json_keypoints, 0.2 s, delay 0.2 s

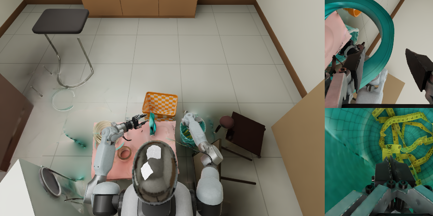R 632 -259 301, 20 -13 -97, -96 -25 -16, 3. L 572 104 609, 59 -74 -34, 50 0 87, 50. Camera -87 -21 1756, 55 0 -84, 1 -100 0
{"right": {"points": [608.6, -242.9, 417.7, 642.9, -255.8, 302.9, 621.2, -261.5, 299.2]}, "left": {"points": [501.3, 192.1, 649.7, 589.2, 103.7, 639.8, 554.4, 103.9, 578.7]}}

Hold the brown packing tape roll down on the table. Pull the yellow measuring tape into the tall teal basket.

{"right": {"points": [609.8, -244.3, 415.4, 641.8, -258.0, 300.1, 622.6, -262.8, 297.1]}, "left": {"points": [501.4, 191.8, 649.7, 589.3, 103.4, 639.8, 554.3, 103.5, 578.7]}}
